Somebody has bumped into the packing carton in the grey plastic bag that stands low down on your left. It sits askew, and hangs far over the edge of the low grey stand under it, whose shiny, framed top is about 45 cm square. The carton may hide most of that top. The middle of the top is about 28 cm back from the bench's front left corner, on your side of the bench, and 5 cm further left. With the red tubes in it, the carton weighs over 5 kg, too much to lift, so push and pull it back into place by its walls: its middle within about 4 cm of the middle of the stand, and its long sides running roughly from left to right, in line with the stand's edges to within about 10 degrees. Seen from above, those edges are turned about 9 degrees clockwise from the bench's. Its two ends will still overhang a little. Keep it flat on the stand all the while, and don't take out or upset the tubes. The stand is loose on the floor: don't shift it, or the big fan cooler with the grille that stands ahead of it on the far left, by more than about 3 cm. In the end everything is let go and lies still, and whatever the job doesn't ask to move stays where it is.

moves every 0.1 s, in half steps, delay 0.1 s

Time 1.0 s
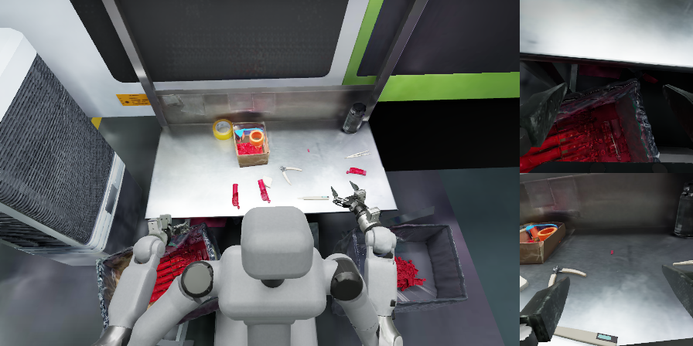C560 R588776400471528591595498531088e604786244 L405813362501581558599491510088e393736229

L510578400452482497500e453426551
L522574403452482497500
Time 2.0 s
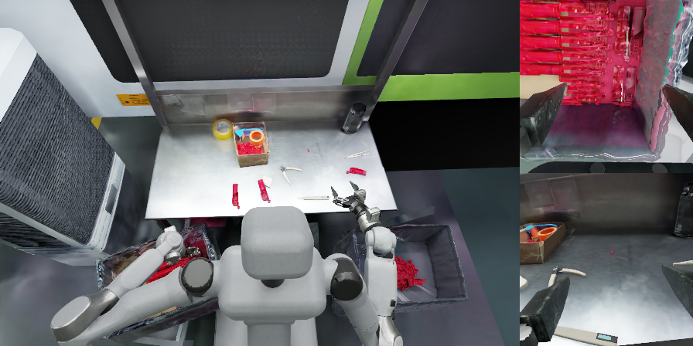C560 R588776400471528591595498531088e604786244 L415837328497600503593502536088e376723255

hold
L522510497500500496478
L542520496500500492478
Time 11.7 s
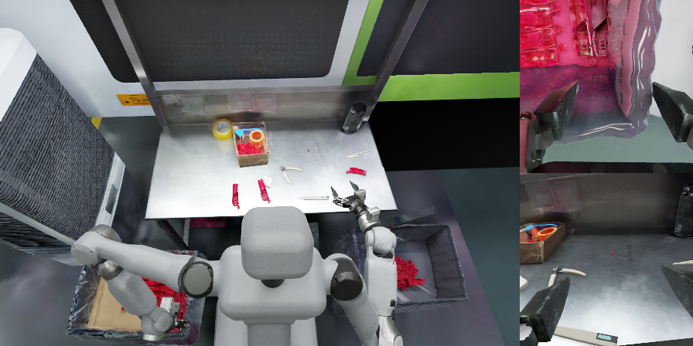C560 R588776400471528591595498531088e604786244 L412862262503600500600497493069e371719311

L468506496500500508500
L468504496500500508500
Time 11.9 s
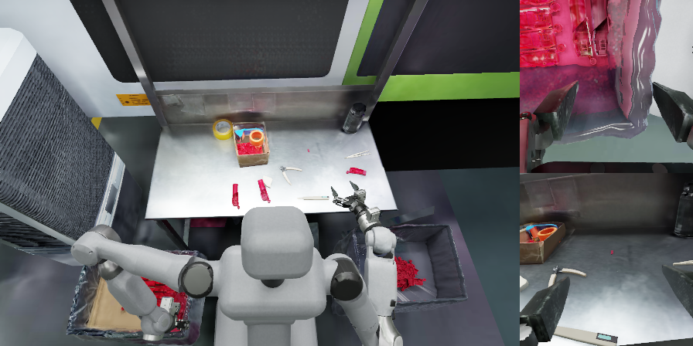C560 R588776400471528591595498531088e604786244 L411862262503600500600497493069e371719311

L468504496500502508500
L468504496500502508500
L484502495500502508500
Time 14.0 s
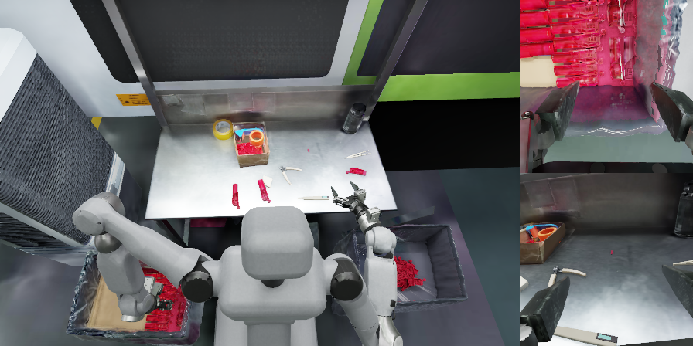C560 R588776400471528591595498531088e604786244 L396839281500600506600501492067e385687324

L489494513
L489494511502500500500e504474470
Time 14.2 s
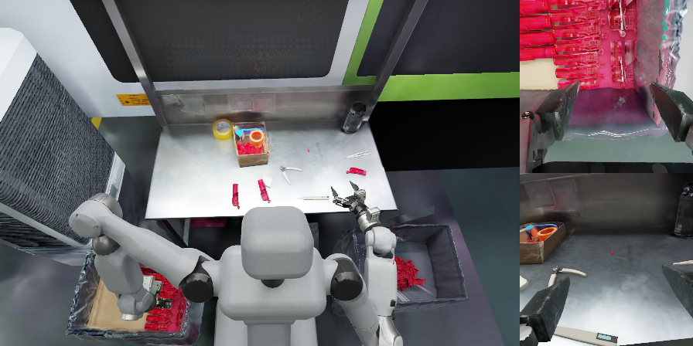C560 R588776400471528591595498531088e604786244 L395839282500600507600501493067e386685322

L489494511e500470460
L493496510
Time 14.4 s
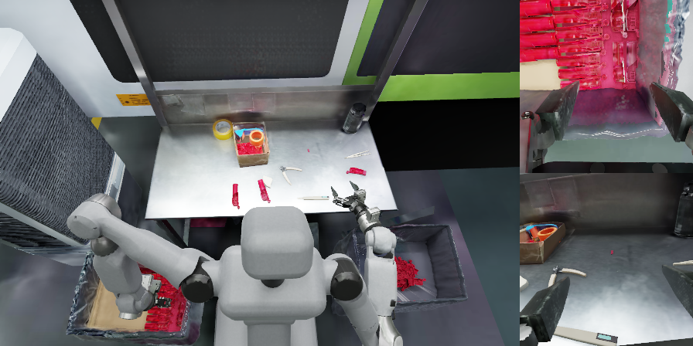C560 R588776400471528591595498531088e604786244 L394838283500600507600501493067e386682320

L496498506
Le499496490
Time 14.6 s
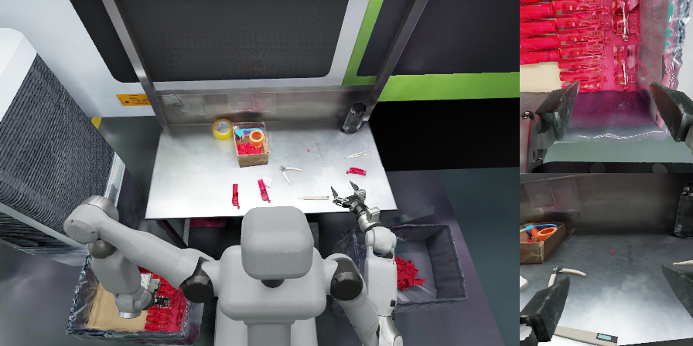C560 R588776400471528591595498531088e604786244 L393837284500600508600501493067e386680318

Le499496490
hold
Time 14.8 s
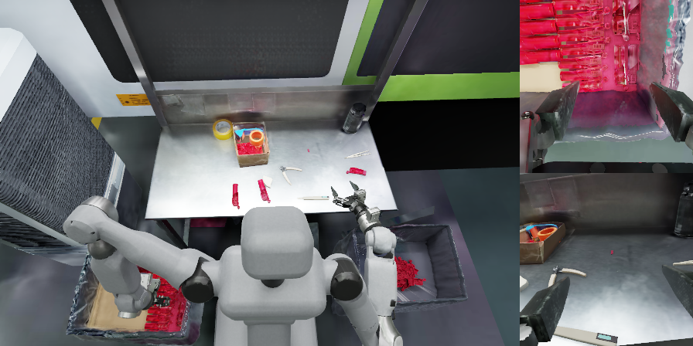C560 R588776400471528591595498531088e604786244 L393837284500600508600501493067e387680317

hold
hold
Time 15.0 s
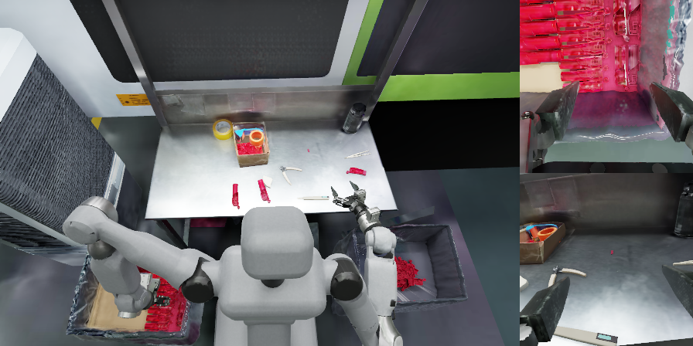C560 R588776400471528591595498531088e604786244 L393837284499600508600501493067e387680317

hold
hold
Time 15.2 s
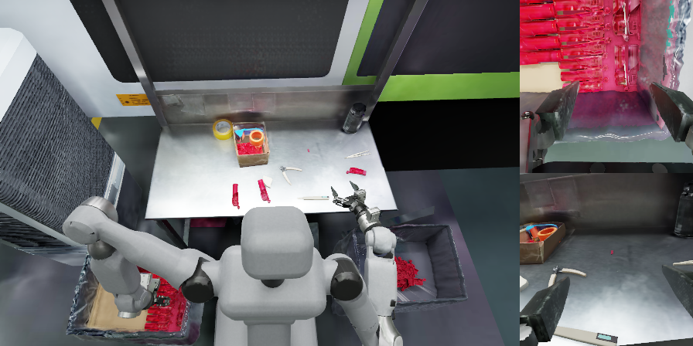C560 R588776400471528591595498531088e604786244 L393837284500600508600501493067e387679317

hold
hold
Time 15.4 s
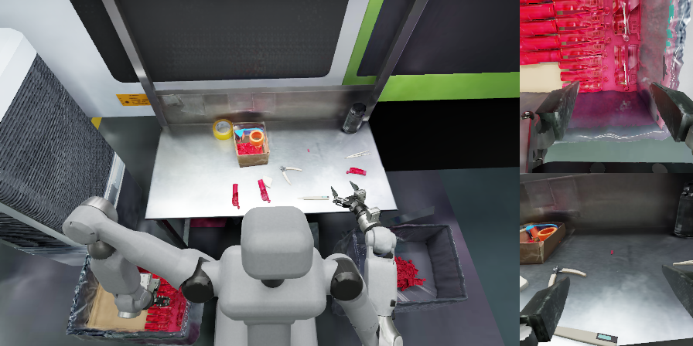C560 R588776400471528591595498531088e604786244 L393837284500600508600501493067e386680316

hold
hold
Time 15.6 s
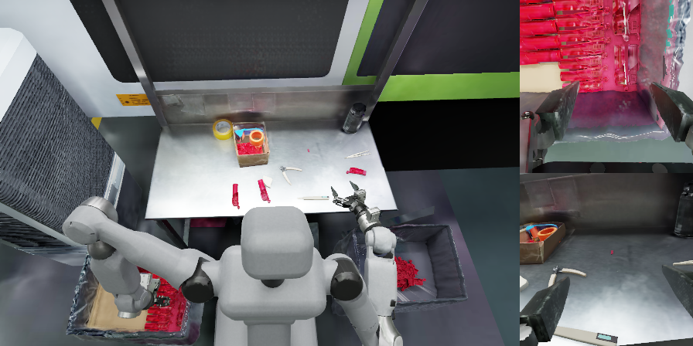C560 R588776400471528591595498531088e604786244 L393837284500600508600501493067e386680316

hold
hold
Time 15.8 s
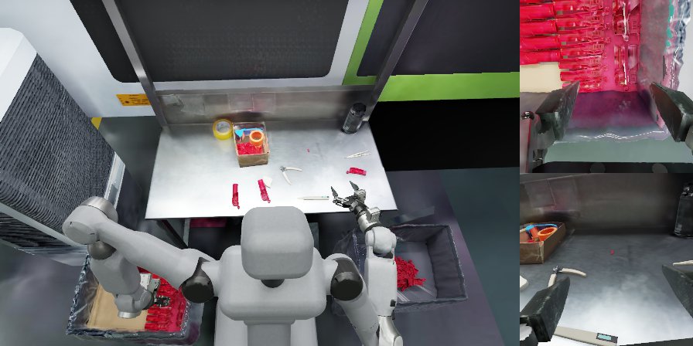C560 R588776400471528591595498531088e604786244 L393837284500600508600501493067e386680316

hold
hold
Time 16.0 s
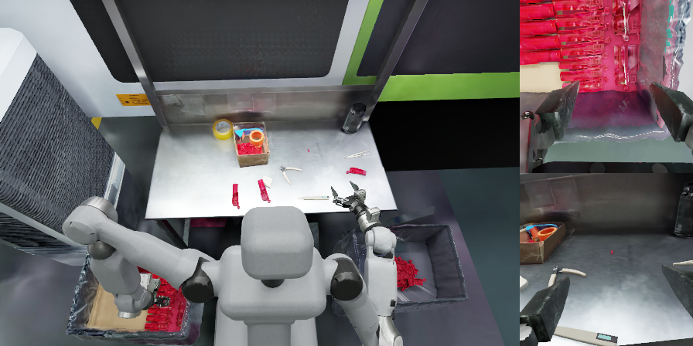C560 R588776400471528591595498531088e604786244 L393837284500600508600501493067e386680316

done
